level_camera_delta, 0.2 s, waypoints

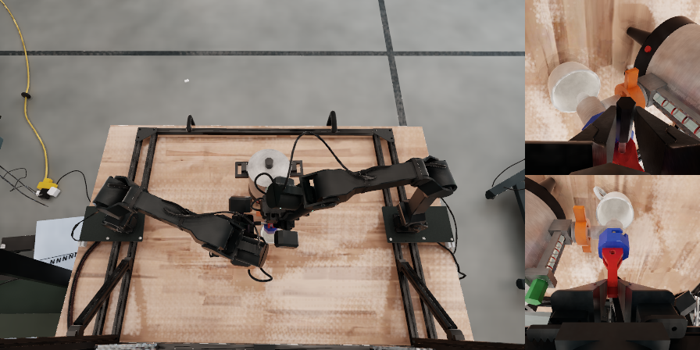R 20 824 275, -50 86 2, 2 4 -100, 11. L -38 861 271, 32 80 51, -1 -54 84, 12. Camera 1017, -1 89 45, 100 1 0

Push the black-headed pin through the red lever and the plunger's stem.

R500500500500500500498 L516499500500502501488
